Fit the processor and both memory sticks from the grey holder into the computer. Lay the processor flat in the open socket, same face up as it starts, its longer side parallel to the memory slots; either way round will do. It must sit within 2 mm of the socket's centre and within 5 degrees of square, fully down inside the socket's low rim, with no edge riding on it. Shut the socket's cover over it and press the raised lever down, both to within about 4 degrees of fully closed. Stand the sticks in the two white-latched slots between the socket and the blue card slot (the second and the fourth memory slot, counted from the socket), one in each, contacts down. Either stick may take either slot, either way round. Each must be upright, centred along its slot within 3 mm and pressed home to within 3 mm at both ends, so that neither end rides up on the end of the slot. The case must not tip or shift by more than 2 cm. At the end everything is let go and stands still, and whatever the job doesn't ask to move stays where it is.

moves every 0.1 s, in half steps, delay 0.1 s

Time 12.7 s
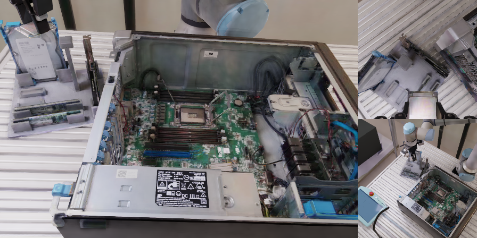C546 R443566366503600504579500438041

R639494473499556502490
R650496476500560500490
R657498482500562500490
R661500487498564499490
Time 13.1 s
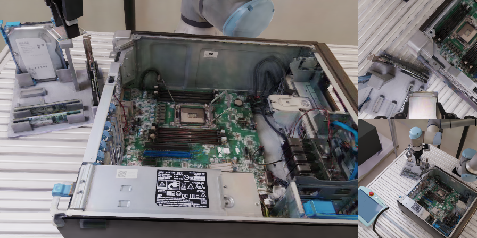C546 R459565363503600503563501422041

R662502496498564499490
R660504502498564499490
R655508508500564497490
R645510513501562498490
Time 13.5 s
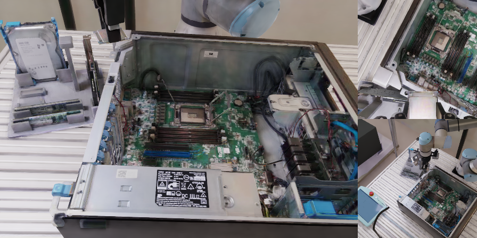C546 R478565361504600502540500408041

R636512516501558498490
R623512519501554498490
R609512520501548498490
R592512519501542498490
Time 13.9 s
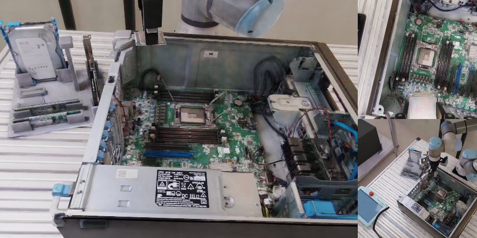C546 R496566363505600501514500401041

R573512517501532498490
R553510514501524498490
R535508510501514498490
R519506508501508498490
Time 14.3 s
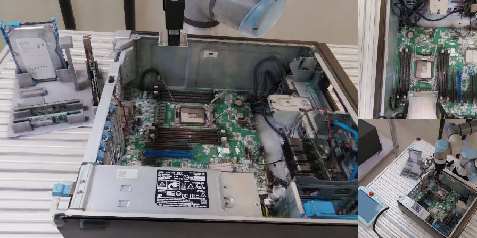C546 R504567365505600500502500400041

R511504506
R505504504
R503502502
hold
